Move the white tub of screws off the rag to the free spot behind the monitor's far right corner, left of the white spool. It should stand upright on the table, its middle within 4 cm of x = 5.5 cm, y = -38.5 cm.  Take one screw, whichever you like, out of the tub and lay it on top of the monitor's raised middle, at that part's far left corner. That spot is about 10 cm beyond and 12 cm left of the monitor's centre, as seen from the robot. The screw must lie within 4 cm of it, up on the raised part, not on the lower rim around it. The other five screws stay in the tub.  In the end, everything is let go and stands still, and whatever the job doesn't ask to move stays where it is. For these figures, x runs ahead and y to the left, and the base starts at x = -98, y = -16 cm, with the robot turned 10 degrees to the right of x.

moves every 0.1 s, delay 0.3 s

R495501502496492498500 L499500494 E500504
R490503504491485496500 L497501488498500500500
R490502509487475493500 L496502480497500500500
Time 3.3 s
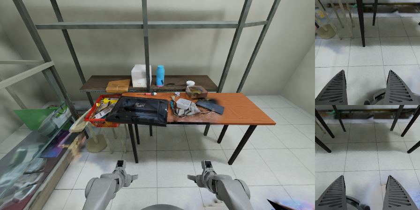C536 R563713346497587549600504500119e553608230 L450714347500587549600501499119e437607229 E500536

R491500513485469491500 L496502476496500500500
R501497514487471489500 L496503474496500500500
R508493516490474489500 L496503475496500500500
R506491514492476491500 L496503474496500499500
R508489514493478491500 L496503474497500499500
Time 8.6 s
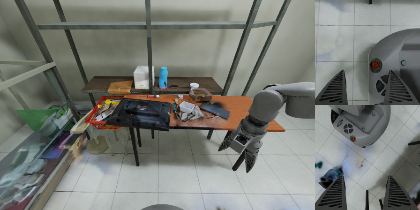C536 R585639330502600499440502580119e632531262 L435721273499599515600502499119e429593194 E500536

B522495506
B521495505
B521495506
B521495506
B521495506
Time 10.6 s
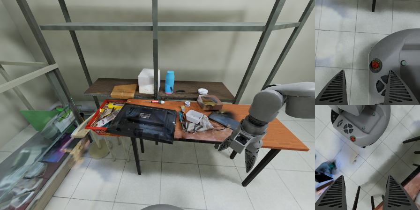C536 R584639330502600499440502580119e632531262 L435721273499599515600502499119e429593194 E500536

B522495506
B521495506
B521495506
B521495506
B521495506
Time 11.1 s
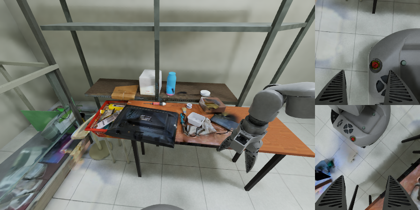C536 R584639330502600499440502580119e632531262 L435721273499599515600502499119e429593194 E500536

B522495506
B522495506
B522495506
B522495505
B522495506
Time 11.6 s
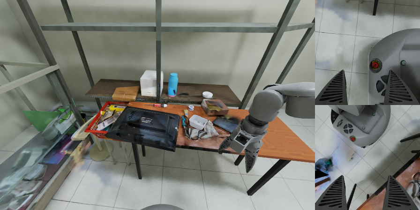C536 R584639330502600499440502580119e632531262 L435721273499599515600502499119e429593194 E500536

B521494506
B521494506
B521494506
B521495506
B522495506
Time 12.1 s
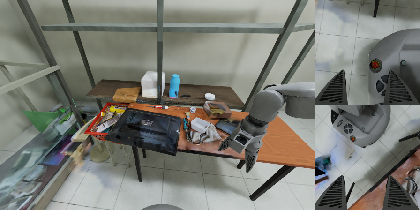C536 R584639330502600499440502580119e632531262 L435721273499599515600502499119e429593194 E500536

B522495506
B522495506
B522495506
B521495506
B521495506
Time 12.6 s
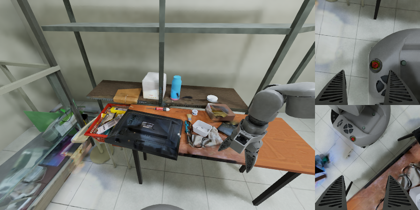C536 R584639330502600499440502580119e632531262 L435721273499599515600502499119e429593194 E500536

B521495506
B521495506
B522495506
B522495506
B522495506
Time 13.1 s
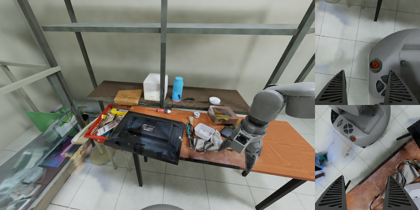C536 R584639330502600499440502580119e632531262 L435721273499599515600502499119e429593194 E500536

B522495506
B521495506
B521495506
B521495506
B521495506
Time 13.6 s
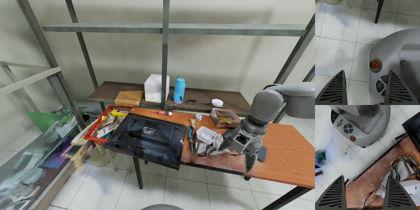C536 R584639330502600499440502580119e632531262 L435721273499599515600502499119e429593194 E500536

B522495505
B522495505
B522495506
B522495506
B522496506
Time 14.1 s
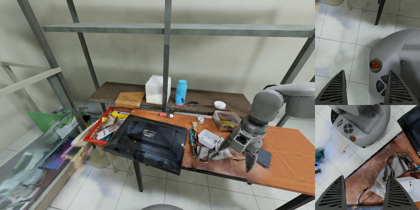C536 R584639330502600499440502580119e632531262 L435721273499599515600502499119e429593194 E500536

B521496506
B521496506
B521496506
B522496506
B522496506
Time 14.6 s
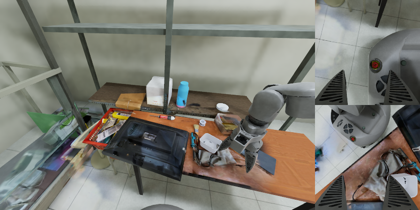C536 R584639330502600499440502580119e632531262 L435721273499599515600502499119e429593194 E500536

B522497506
B522497506
B522497506
B522497506
B522498506
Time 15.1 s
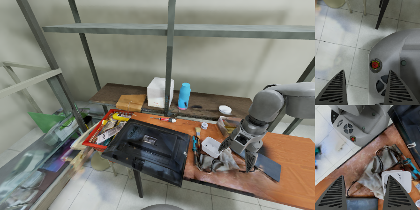C536 R584639330502600499440502580119e632531262 L435721273499599515600502499119e429593194 E500536

B522498506
B522498506
B522498506
B522498506
B522498506
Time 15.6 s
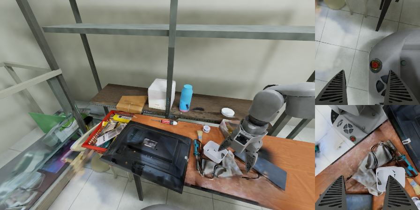C536 R584639330502600499440502580119e632531262 L435721273499599515600502499119e429593194 E500536

B522498506
B522498506
B522498506
B522498506
B522498506
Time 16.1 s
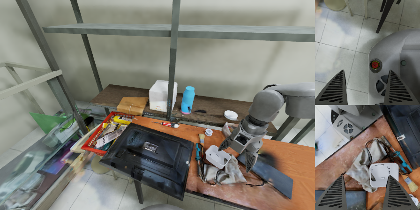C536 R584639330502600499440502580119e632531262 L435721273499599515600502499119e429593194 E500536

B522498506
B522498506
B522498506
B522498505
B522498506
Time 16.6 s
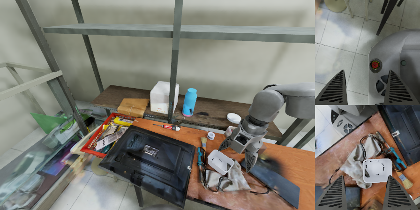C536 R584639330502600499440502580119e632531262 L435721273499599515600502499119e429593194 E500536

B522497506
B522497506
B522497506
B523498506
B523498506
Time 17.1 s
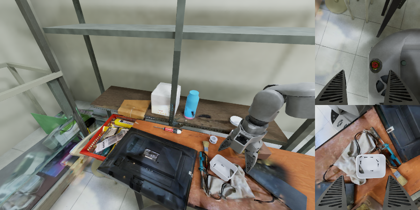C536 R584639330502600499440502580119e632531262 L435721273499599515600502499119e429593194 E500536

B523498506
B522498506
B517499504
B512499502
B508500501
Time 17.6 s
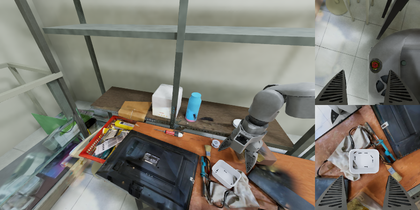C536 R584639330502600499440502580119e632531262 L435721273499599515600502499119e429593194 E500536

hold
hold
hold
hold
hold
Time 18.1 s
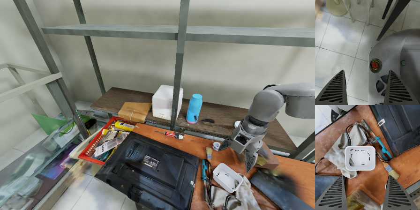C536 R584639330502600499440502580119e632531262 L435721273499599515600502499119e429593194 E500536

R495505491
R489509481
R483514473
R481517470501499501500
R487523479e501496498
R493526489e500487513
R502520505
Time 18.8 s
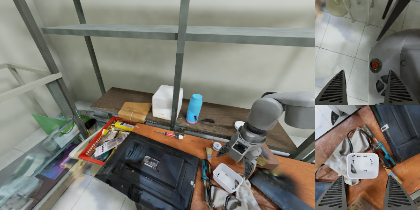C536 R580643323503600499439502579119e632533260 L435721273499599515600502499119e429593194 E500536

R502521503
R502515498
R502507497
hold
hold
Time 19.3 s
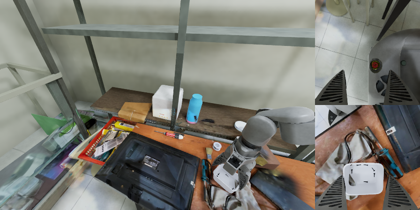C536 R577654319501600500439501579119e632530263 L435721273499599515600502499119e429593194 E500536

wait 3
R500500500500500500495
R500500500500500500495
R500499500500500500492
R500499500500500500492
R500500500500500500492
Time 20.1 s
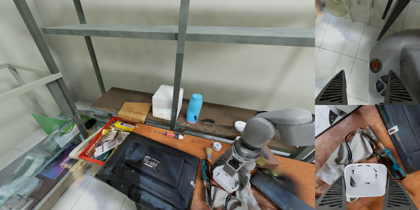C536 R577655318502600500439501579116e632530263 L435721273499599515600502499119e429593194 E500536

R500500500500500500492
R500500500500500500495
R500500500500500500495
R500487500500499500506
R500475500
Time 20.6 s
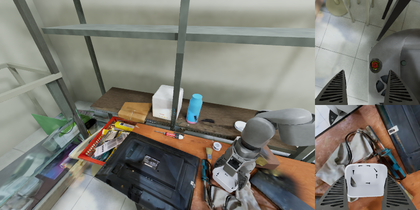C536 R577655318502600500439501579109e632530263 L435721273499599515600502499119e429593194 E500536

R496466506501496500500
R494463512501494500500
R486474527501491500500e493471533
R479486540501489500500e485465555
R479496547500486498500
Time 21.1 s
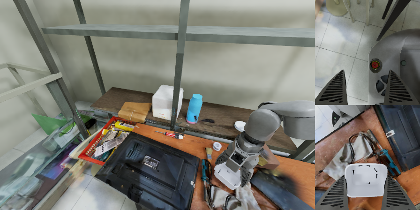C536 R577646319502600499437502577109e631529263 L435721273499599515600502499119e429593194 E500536

R477503544498486498500
R476506544498487499500
R476507544499487499500
R475506545499487499500
R474505545499487499500
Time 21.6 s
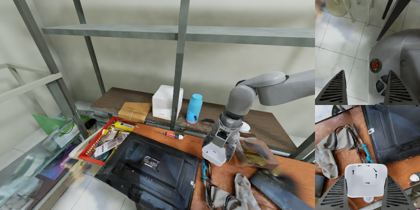C536 R566639341501600501423500564109e622519285 L435721273499599515600502499119e429593194 E500536

R481512533499489499500
R487520520499492500500
R494529508499495500500
R498534502499497499500
R500528498
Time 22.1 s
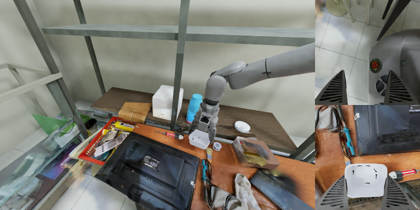C536 R555642363502600501412501548109e607521303 L435721273499599515600502499119e429593194 E500536

R500520497e498516501
R500513498e500513500
R503512497
R504507498
R502503500
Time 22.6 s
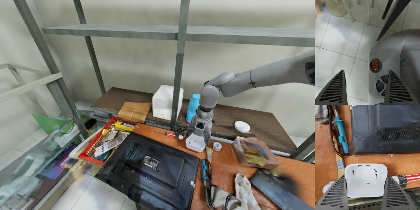C536 R553653365502600501411501545109e602529307 L435721273499599515600502499119e429593194 E500536

hold
hold
hold
R500500500500499500514
R500500500500499500511
R500500500500499500508
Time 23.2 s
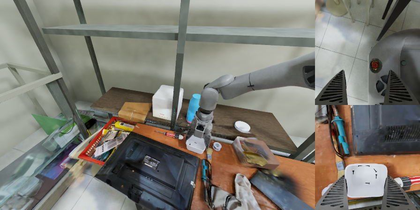C536 R554655364502600500411502545109e602531307 L435721273499599515600502499119e429593194 E500536

hold
R500489499
R500478500
R500473500
R500474501
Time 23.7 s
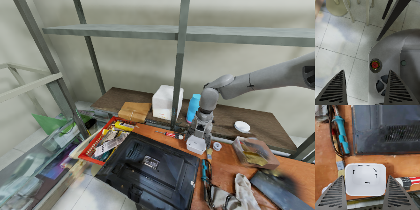C536 R554655364502600500410502544118e602530307 L435721273499599515600502499119e429593194 E500536

R500484500
R500492500
R500497499
R500498499
R500498499
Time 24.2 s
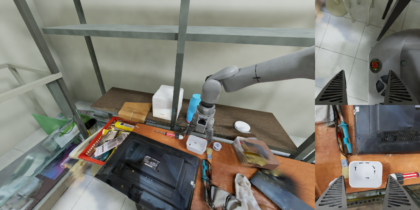C536 R554646364502600501410502544118e604526306 L435721273499599515600502499119e429593194 E500536

R500498499
hold
hold
hold
hold
R498501499500499500460
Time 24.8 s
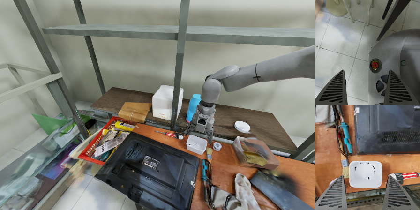C536 R554645364502600500410502544118e604526306 L435721273499599515600502499119e429593194 E500536

R497501498500498500460
R495502498500498500460
R495502499500498500460
R495502500502498503460
R496503499503498505469
R498503497505498512485
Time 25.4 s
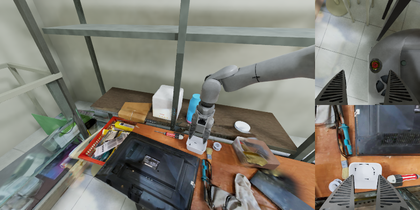C536 R553645363502600500410502543055e605526305 L435721273499599515600502499119e429593194 E500536

R499503496507497518494
R499510496506499516500
R497516498504500512500
R495526499502500506500
R495532499
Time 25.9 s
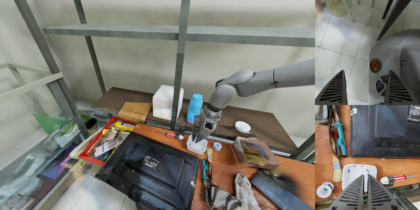C536 R550646363484598508409482538010e613527299 L435721273499599515600502499119e429593194 E500536

R494529501
R492522502
R495512502
R499506501
R501503502
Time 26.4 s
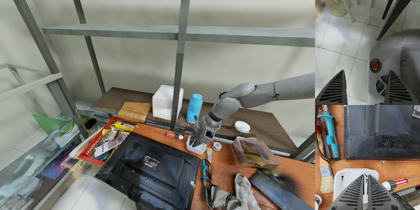C536 R547657363476596511411474537010e614533297 L435721273499599515600502499119e429593194 E500536

R501502502
R500502501
hold
hold
hold
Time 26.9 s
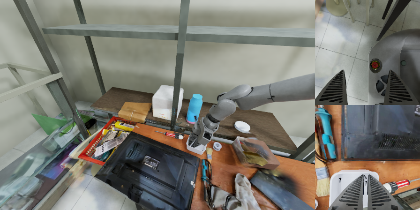C536 R546659363476597511411474537010e613535298 L435721273499599515600502499119e429593194 E500536

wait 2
R499503502
R497506503
R497507501
R499506499
R503503498498500496500
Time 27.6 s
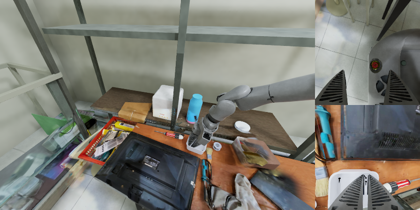C536 R546660364476596511411474537010e612535298 L435721273499599515600502499119e429593194 E500536

R505501497496500491500
R508500496495499488500
R510500496495499486500
R511499497495498487500
R510498498496496488500
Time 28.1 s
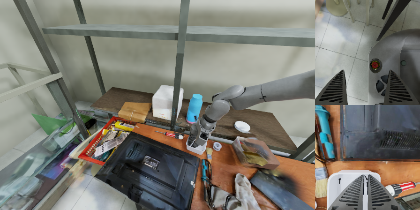C536 R546662364483598508409482538010e609535302 L435721273499599515600502499119e429593194 E500536

R504496499497487492500
R499495500498479496500
R498498501499476499500
R497502500500477500500
R498504498499487500500
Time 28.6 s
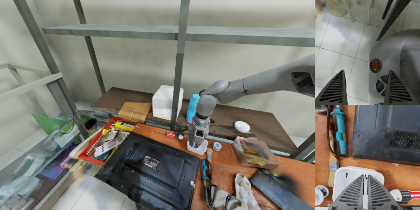C536 R550661363502600501404501527010e599534309 L435721273499599515600502499119e429593194 E500536

R498505496499496500500
R499504498e501507499
R499502498e502505498
R503502496
R503501497
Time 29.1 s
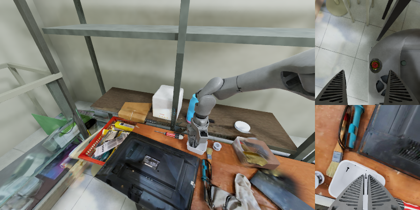C536 R550662364502600502400502503010e595535311 L435721273499599515600502499119e429593194 E500536

R502501497
R502501497
R502501497
R501500498
R501500498
R501500498499500500495
R501500498500500500495
R501500499500500500495
hold
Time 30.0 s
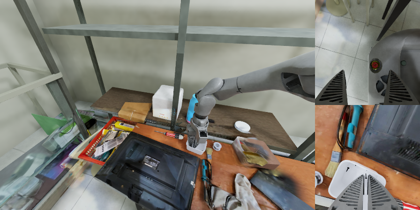C536 R550662363502600502400502503008e596536311 L435721273499599515600502499119e429593194 E500536

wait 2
R500499500500500500507
hold
R500487500
R500474500
R500460501
R499453502
